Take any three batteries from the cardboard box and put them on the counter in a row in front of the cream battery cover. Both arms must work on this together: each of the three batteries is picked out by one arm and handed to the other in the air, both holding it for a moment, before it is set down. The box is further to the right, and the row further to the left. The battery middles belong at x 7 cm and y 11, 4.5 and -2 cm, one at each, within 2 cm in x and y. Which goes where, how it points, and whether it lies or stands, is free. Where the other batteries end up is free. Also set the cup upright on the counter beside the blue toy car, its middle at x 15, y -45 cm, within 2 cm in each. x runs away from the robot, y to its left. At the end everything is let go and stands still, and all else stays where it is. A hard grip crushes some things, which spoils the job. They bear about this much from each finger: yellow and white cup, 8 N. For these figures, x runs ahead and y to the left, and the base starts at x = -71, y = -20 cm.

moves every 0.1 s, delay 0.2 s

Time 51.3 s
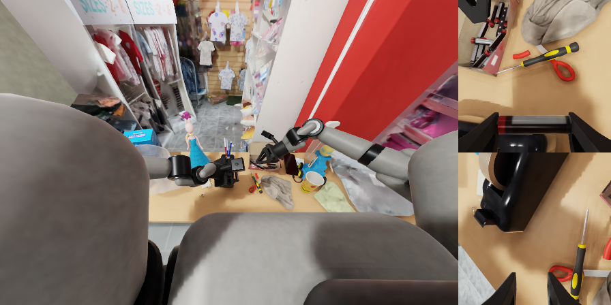C546 R532617348438578503571555543022e606558284 L505616327565570529508532406049e416530272

R505512523505504486500e486489517 L469512487493500513490
R504509521505504486500e487483517 L469512488493499513490
R505505523507505486500 L468513488494499514490
R504501523507505487500 L469513487494500514490
R502502517506504487500 L469512488493500514490
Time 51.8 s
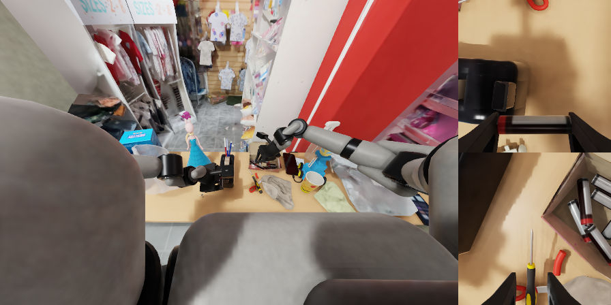C546 R535624356458590511584534542022e599555291 L490623322548585522503524403049e416525268

R504497519507504487500e468439521 L468513488493500514490
R502491523508504488500e462445519 L468514488493500514490
R498490521507503492500 L465515489493499514490
R494495515505501497500 L467514490494499514490
R496503509 L467514489494499514490
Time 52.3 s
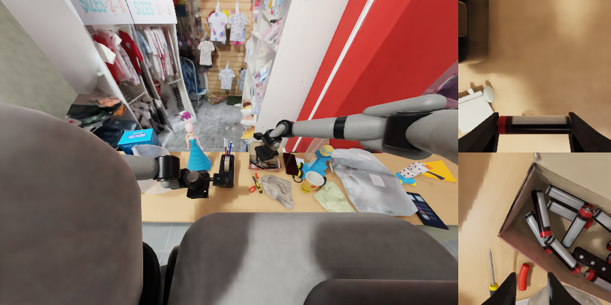C546 R537628362481596520592510538022e586535300 L473631315523597511500511401049e416523268

R500508506e488494504 L467514488493500514490
R499508506e485492505 L470516491494500512490
R497505506 L475518493495500509490
R494499510503501501500 L483521494497500505490
R497501506 L488525493497500502490
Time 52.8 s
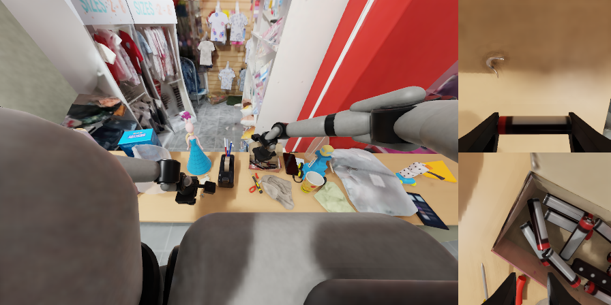C546 R536633363483596521592508538022e580532303 L458638312502600503500503400049e417524270

R499499505e489490502 L494521494
R500499504e488487502 L498515497e498513502
R500496505 L501508499e498509500
R496492509503501502500 L499504498
R499495505 L497500496499499501528
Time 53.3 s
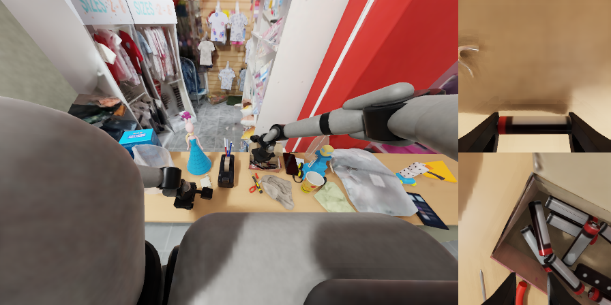C546 R536635363484596521592508538022e577531303 L455647311500600501499501400049e418529273

R501497503e492491501 L498497497500499500528
R502499501e491490501 L498490498500500500525
R500497502 L500485498499500500506
R496496503 L502483499
L500487497
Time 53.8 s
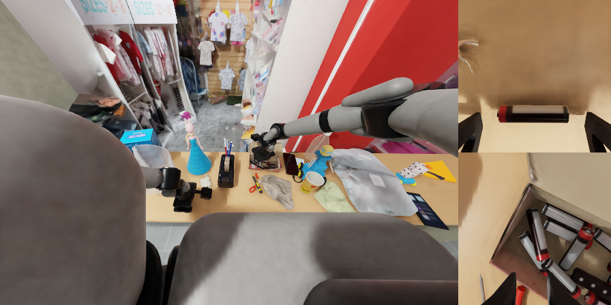C546 R535633364483596523592508537022e575529304 L455645311500600501500501400075e417529272

L499491496
L499492496
R503500500e494494501 L499492496
Re494494501 L499491496
R500498501 L499491496
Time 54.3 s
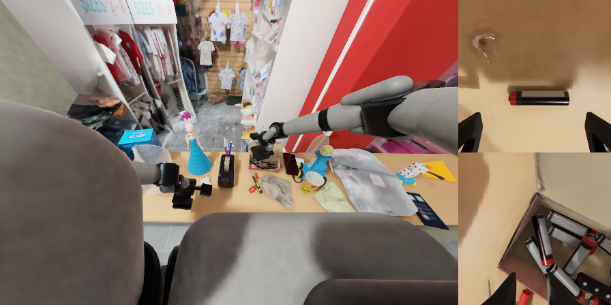C546 R535633365482596523592509537022e574528304 L455641312500600501500501400075e417525270

R498497501 L500493496
L500496496
L500498495
L500498495
L500498496
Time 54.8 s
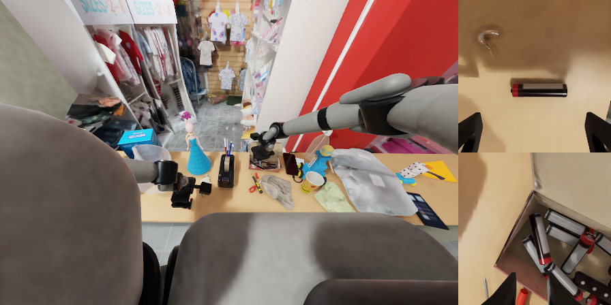C546 R535633365482596523592508537022e573527304 L455638312500600501500501400075e417524269

L500499498
hold
hold
hold
hold
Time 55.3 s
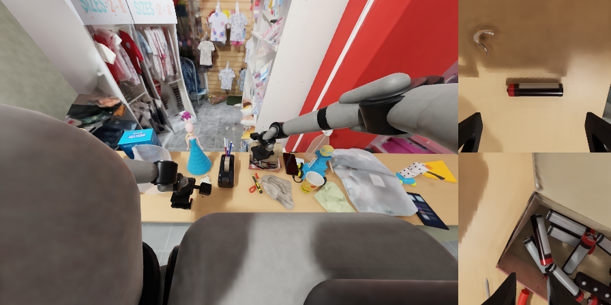C546 R535633365482596523592509537022e573527304 L455638311500600501500501400075e417523268

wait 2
R502499500500497498510
R504498501500494497510
R508497502500488494506
R511496503500484492500
R512495503501482492500
R511495503501482492500
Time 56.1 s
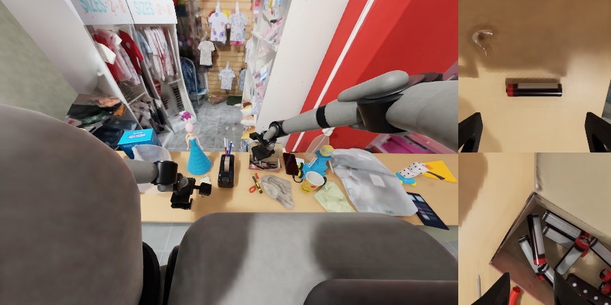C546 R537633366484596521588505547030e571526304 L455638311500600500500500400075e417523268

R513495503500482491500
R512495504501482491500
R512495504501483491488
R512495503501483492488
R511495505501482492494
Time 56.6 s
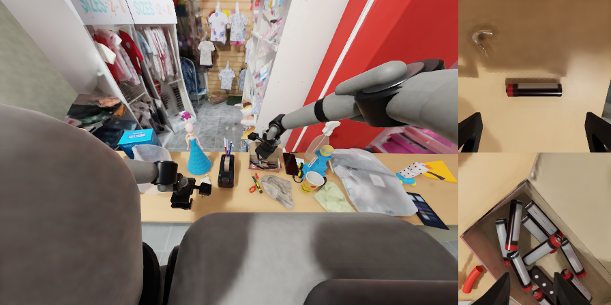C546 R543631367492598518567492574026e567522304 L455638311500600500500500400075e417523268

R511494505501482492500
R509495505501482492500e502496499
R510494505502482492500e505497498
R508497502501485494500
R510500501500486494500
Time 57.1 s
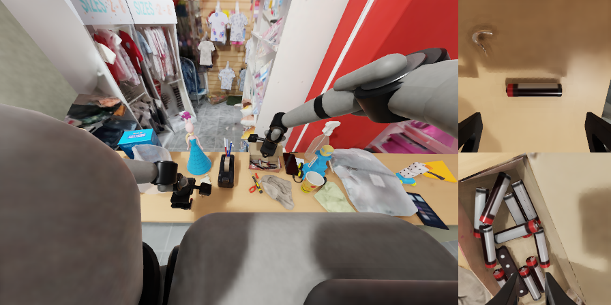C546 R547629370499598519539482590018e565519303 L455638311500600500500500400075e417523268

R507503502500491495500
R502504503501496498500
R499507502e507509502
R501509501e509511502
R502507499
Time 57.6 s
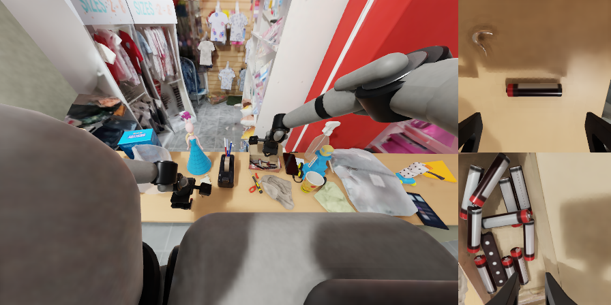C546 R550630371502598520525480595018e566520303 L455638311500600500500500400075e417523268

R506507498
R504506501
R504505502
R502504502
R499503501
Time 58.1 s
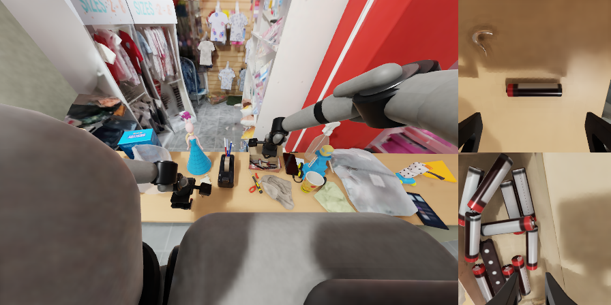C546 R551633371502598519526481595018e567523304 L455638311500600500500500400075e417523268

R499501501
hold
R499499502
R499499502
R499499502
hold
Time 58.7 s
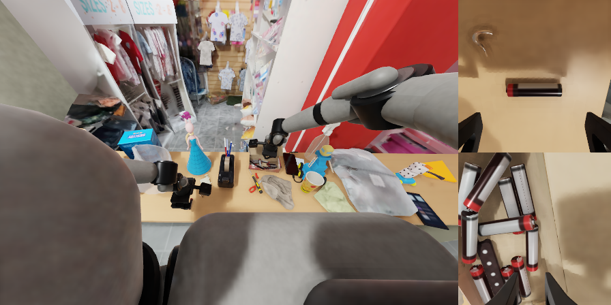C546 R551635371502598519526481595018e567524304 L455638311500600500500500400075e417523268

hold
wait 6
R500503500 L504496501501500499500
R501507501 L508494502501500497500
R500515500 L515490505503500495500
R499519501500501500500 L519487509504500494500
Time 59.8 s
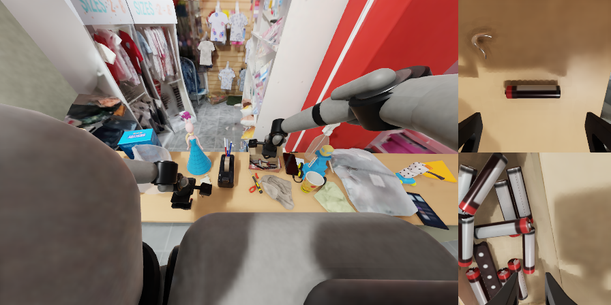C546 R551636372503598520526480594018e567526305 L456638310501600500500500400075e417523268

R497520501 L524484513505500492500
R496518501 L523484515505500492500
R498514501 L522485513505499493500
R498511502 L523485512505499493500
R497506501 L524485511505500493500
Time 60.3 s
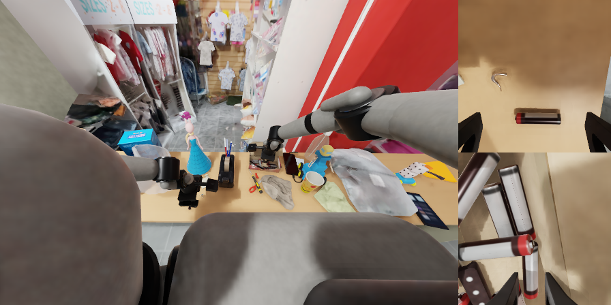C546 R552645373504598520527480594018e565532306 L467633313513599504501504400075e416523268

R496503501 L523485511505500493500
R497501500500499501481 L523485510505500492500
R497500500500499501481 L524485510505499492500
R497499500500499501489 L523486510504499493500
R497500499499499501490 L523486510504500493500
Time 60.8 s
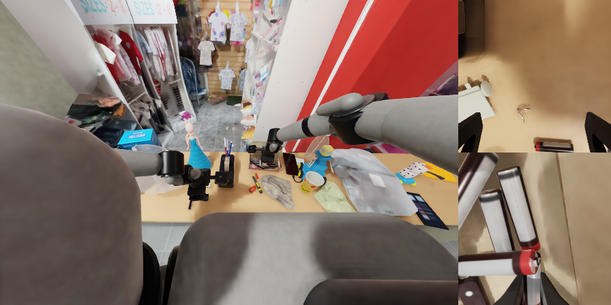C546 R552647374504598520527479594011e564535307 L478626316525596511502510401075e416522268

R498495499499499501490 L524486510504500492500
R499490499 L525486509504500492500
R501481497 L523487509504500492500
R503471498499501502490e514477494 L522487508505500492500
R502465494498504504490e518472492 L518489508504499493500
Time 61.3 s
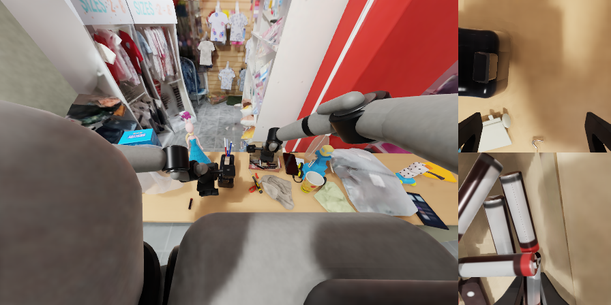C546 R550645373503598520526480594011e565533306 L488621319535592515504514401075e416523269

R500463490497506505490 L516490507503500494500
R498469489496505505490 L513492506503500495500e503496504
R491474484495506508490 L513491506504500494500e503495503
R486477476494508510490 L511491508505499494500
R490484481495506507490 L504494509504499497500
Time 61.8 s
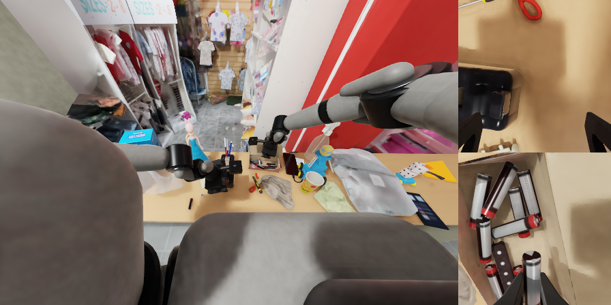C546 R548630369495599515533487594011e571522303 L498616321547586519506518402075e417524271

R490486483496506507490 L505495507503499496500
R485486476494508510490 L508494507503499494500
R489490481495506507490 L505496506503499496500
R490488483496507507490 L504495507503499496500
R485486478495509509490 L506493508504499494500
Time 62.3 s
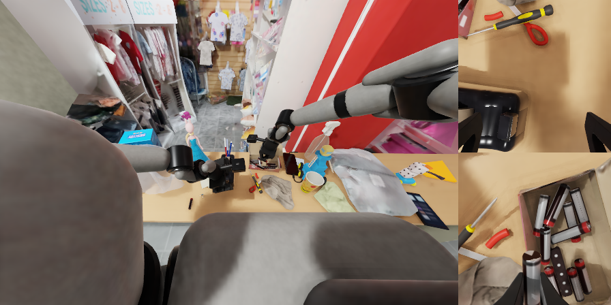C546 R540625358483598507542501591011e576516299 L502614322553582522507522403075e417525271

R482484474493509511490 L507493509504498493500
R484485477493509511490e520497489 L505495508504498493500e501498501
R488487480493509511490e521500489 L504495508505499493500e501498501
R489490480493509512490 L503496507504499494500
R492494479492509512490 L505494507505499493500
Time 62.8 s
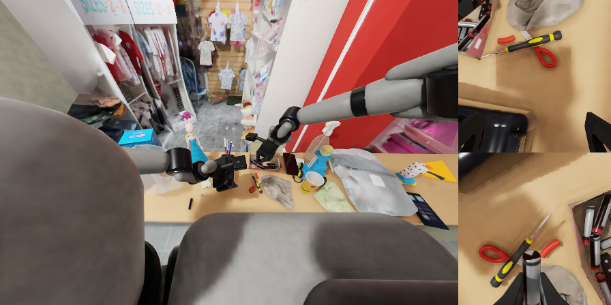C546 R531617348465594502553518583011e583514295 L506612323562574527511525404075e417526271

R491493484492509512490 L503497506504498493500
R490492488493509512490 L502498506504498493500
R490492488493509513490 L501498507504498494500
R491493489493509513490 L501497507504499494500
R493493491493509513490 L502496507505499494500
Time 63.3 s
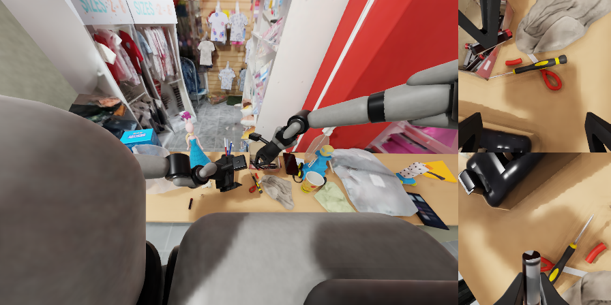C546 R527615340449586496559538571011e590515291 L510610324571563530515528405075e416528271

R492492491493509513490 L501496508505498494500
R492493491492509513490 L501497507504498493500
R493493492493509513490 L502496508504499493500
R494493494494509512490 L501497507504499494500
R496494495495506508490 L500498506503499496500
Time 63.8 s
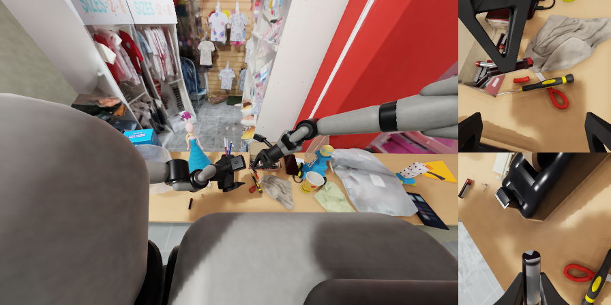C546 R524613336432573496558558557011e595518288 L512608325578553534520531407075e416531271

R495494496495505508490 L501498505503499496500
R493492495495506510490 L502496506504499496500
R495494495496506509490 L501497506503498496500
R496496496496505507490 L500498506503499497500
R496495496497505506490 L499498506503499498500
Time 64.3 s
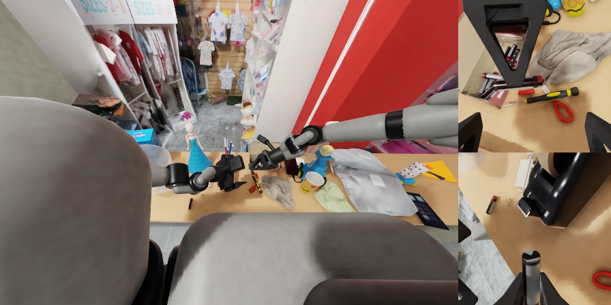C546 R522612334423564497555568548011e598520286 L514607325581546536522533408075e416533272

R497495497498503505490 L498498506
R499496499499501502490 L499498505
R500498500 L498499505
R500497500e503502498 L498499505
R500497500e504502498 L498499504
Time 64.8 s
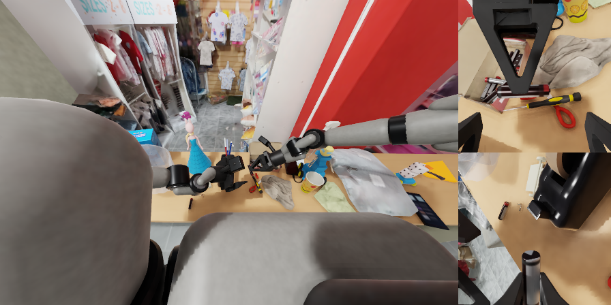C546 R521611333420559498553573543011e599521285 L514607326582543537524534409075e416535272

R501498499 L499498502
R501500497
hold
hold
hold
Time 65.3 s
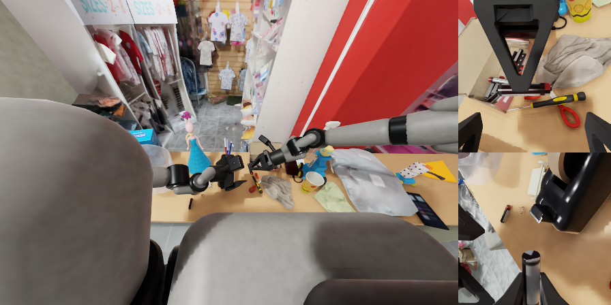C546 R521610333419558499552574543011e600522285 L514607327582543538524534409075e416535272

hold
hold
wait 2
R500498501500500501509 L502500502
R500498501 L505501503
L508503504
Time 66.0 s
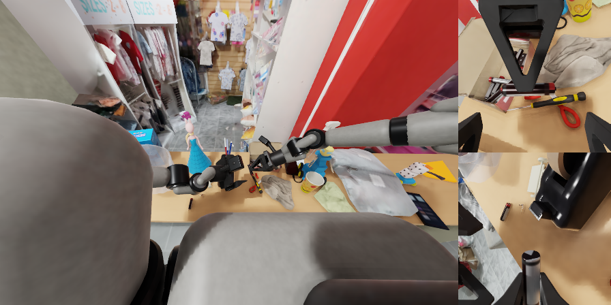C546 R521611333419558498552574542011e600522285 L514607327582543538524535409075e416535273

L510504505
L510505506499499500500
L509504505
L509504504
L508503504500499499500e501513503
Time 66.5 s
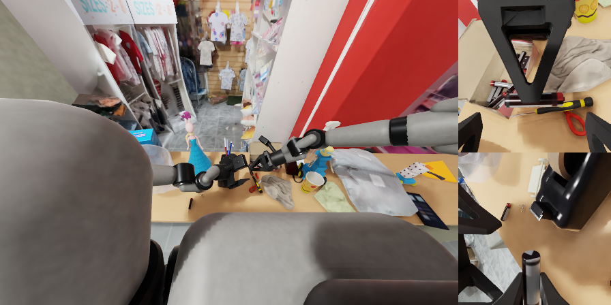C546 R521611333419558498552574542012e600522285 L517608330582542539524535410075e417538276

L508503504e500513502
L508504500
L509501498
L507499501
L506502502
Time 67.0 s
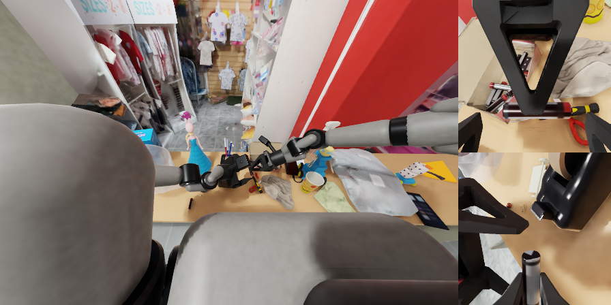C546 R521611333419558498552574542012e600522285 L521610332582541540526535410075e418544278

L505503502
L504502501499500501460
L504501501499500501460e499508498
L503500500500500500460e498507497
R499500497 L501499499500500500460
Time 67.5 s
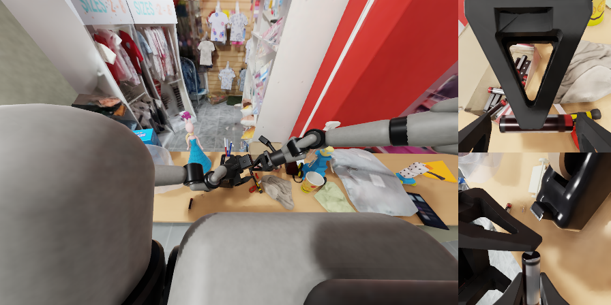C546 R521611333419558499552574543012e600522285 L523611333582542539526535410055e419545279

R498500497 L500499497499500500460
R498500497 L500499498499500500460
R498500497 L500499498
R499500497 L500499498
R499500498 L500499498
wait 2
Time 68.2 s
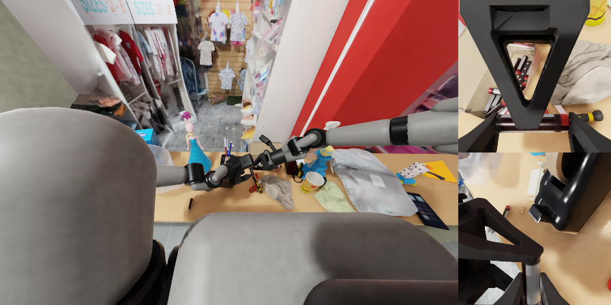C546 R522610334419558499552574543012e600522285 L523611333582542540526535410049e419547279

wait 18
R501498500500500500520
R501498500500500500520
R506494501500501499513
R511490502 L499498500
R519486503502498499500 L490496497498500505490
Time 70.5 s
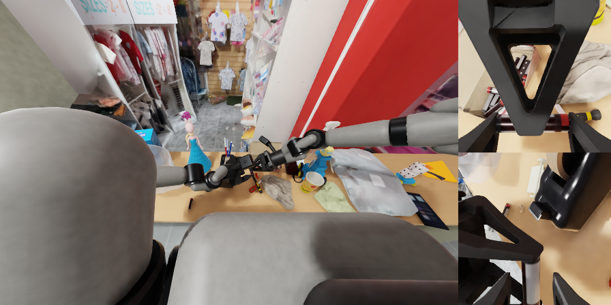C546 R521611333419558498552574542030e600522284 L523612333582542539526535410049e419547278

R525483507504496499500 L480494494496500510490
R520490510508491496495 L471497491494501515490
R514498513511487495495 L468504489493501518490
R508500512511485495500 L467512488492501518490
R504499513511484495500 L469515487492501518490
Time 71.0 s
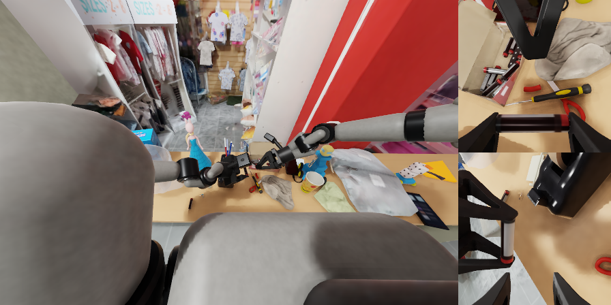C546 R529609333422562492549569553026e601518283 L514612330572560535519532407049e417538275

R503499515512484495500 L469519486492500518490
R503498516513483496500 L471518486492501518490
R503499515513483496500 L471518487492501518490
R504499515512484495500e496500506 L472517487493501517490
R504499513512484495500e497501505 L473517485492502517490
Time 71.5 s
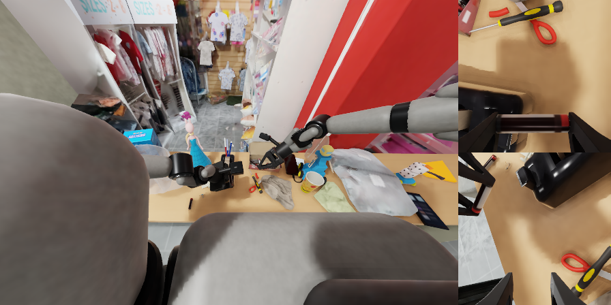C546 R531611336432571481535554577026e597518287 L498622323549584524510522403049e416530273

R504499513511484496500 L473517486492502517490
R505503510510484496500 L471517488493502518490
R505503511511484495500 L469519488493501518490
R505502510511483495500 L469520488492501518490
R505500512511483495500 L470519489492501518490
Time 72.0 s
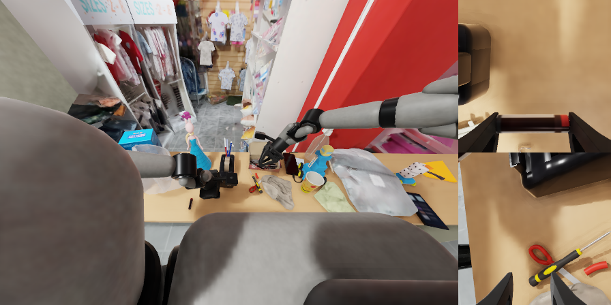C546 R533614341445580477514536592026e594518290 L484631315522597510502510400049e419529275

R505500513511483495500 L474521492494501515490
R505501511511483495500 L478522494496501511490
R505502511511483495500 L484524497498501506490
R506501511511484495500 L489525496
R506501512511484495500 L493520497
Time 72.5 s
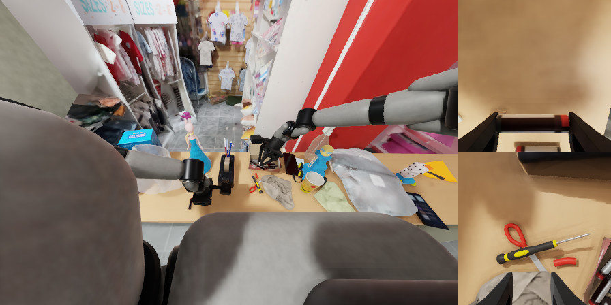C546 R535616345459588478487519597026e590518292 L473641311500600501500501400049e422532281

R506501512511483495500 L496514498
R506501512511483495500 L498508499
R505500512511483495500 L498504500
R505500513511484495500 L497499502500500500528
R505500513512484495500e499500501 L497495502501500500528
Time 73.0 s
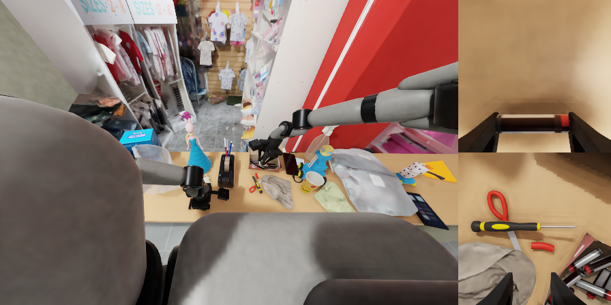C546 R537619348473595483459505591026e588518294 L472647310500600500500500400049e422535282

R505501512512483495500e500500501 L497483501501499501525
R502500511511483496500 L497472501500499501506
R504501510510483496500 L498475501
R505502510510483495500 L495485501
R506501512511484495500 L495494497
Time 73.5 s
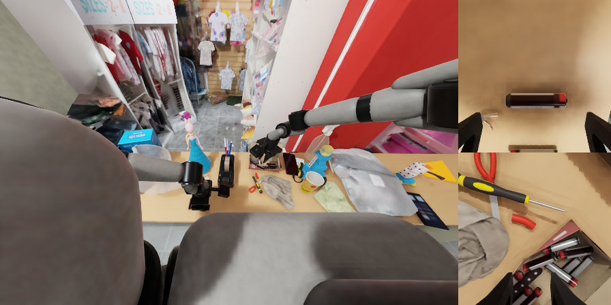C546 R539622353485599495434494575026e586518295 L472639311501600502499502400075e422531280

R505500512511483495500 L498498497
R504500512511483495500 L498499498
R505500512511483495500 L498499498
R505500512510483495500 L498499498
R506500512510484495500 L498499498
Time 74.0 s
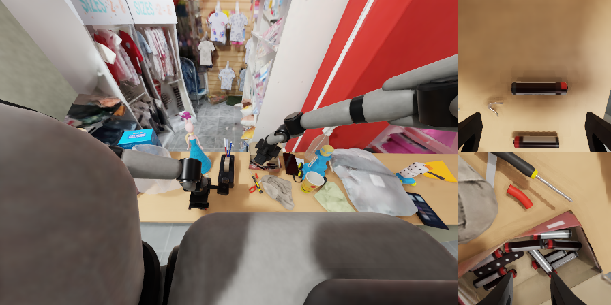C546 R541624357493599509416489554026e583518296 L472638311500600501500501400075e421529279

R505499512511484495500 L498499498
R505500511511483494500
R504500511510483494500
R503500511510484495500
R503501510508489497500e501502501
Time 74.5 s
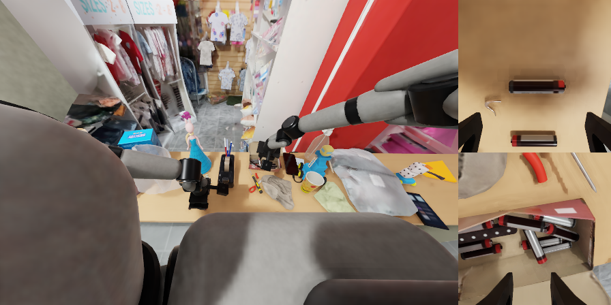C546 R543627361497597525404491525026e581518297 L471638311500600501500501400075e421529279

R503502509505494498500e502504501
R500504508
R501505506
R501500507
R499499507
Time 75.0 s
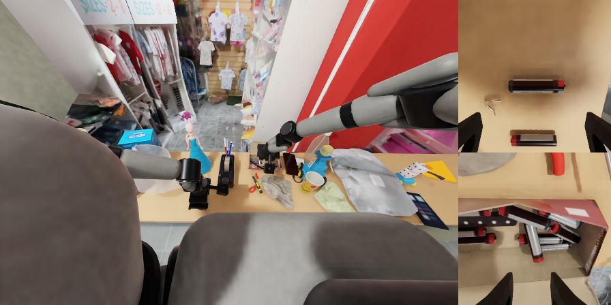C546 R544630363498595532401494510026e580520298 L471638311500600501500501400075e421529279

R499500509
R500501508
R500501507
R500500507
R500498507
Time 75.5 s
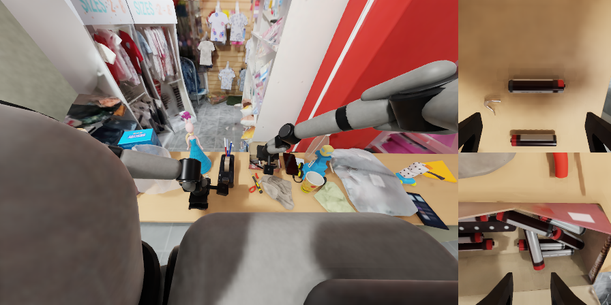C546 R544633364497595532401494510026e580522299 L471638311500600501500501400075e421529279

R500496506
R500494507
R500494507
R500495506
R501496503
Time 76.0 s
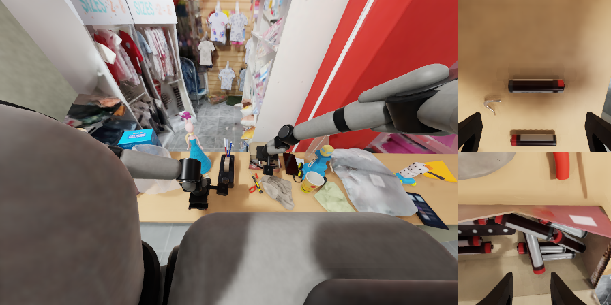C546 R544634365497595532401494510026e579523300 L471638311500600501500501400075e421529279

R501497503
R501497502
R501498501
hold
hold
R499503501500500499500 L503497501501500499500
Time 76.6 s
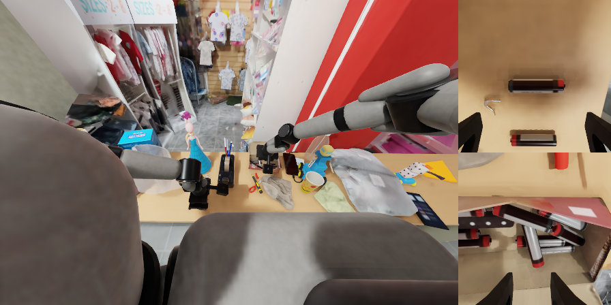C546 R544633366497594533401494510026e579523300 L471638311500600501500501400075e421529279

R499507502500500497500 L505496503501500498500
R498514505501501495500 L510492505502500496500
R496520505500501494500 L513489507503500495500
R496520504500500496500 L516487510504500494500
R498518503 L516487512504500494500
R500514503 L515487510504500495500
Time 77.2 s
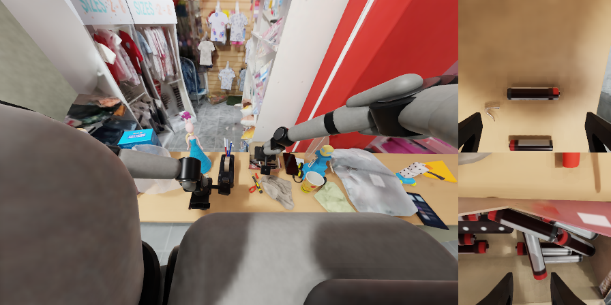C546 R543639369503594534401500510026e576528302 L475635311506600502500502400075e421528278

R501511503 L516487510504500495500
R498506502 L516487510504500494500
R498503501 L515487511504500494500
R498501500499500501474 L515487510503499494500
R499501499499500500474 L516487510504500494500
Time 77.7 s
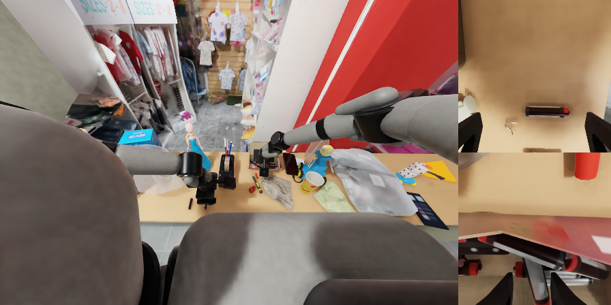C546 R544644370505594535401501511026e574532304 L482630314514599505501505400075e420527277

R499501498499500500488 L516487510504500494500
R499501498499500500489 L515488508503500494500
R500496498499500500489 L514488509504499494500
R501490499499500500489 L514489508504499495500
R502480501 L514489507503500494500
